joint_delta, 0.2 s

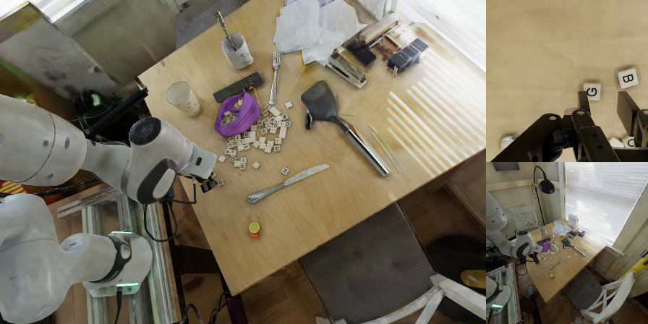R joints 12 9 10 -166 -23 174 39, 293 156 56, 0 -1 -100, -12 99 -1, 32. Camera 552 -198 868, -17 41 -90, 92 -27 -29

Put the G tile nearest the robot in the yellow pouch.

R574569414533440540556501
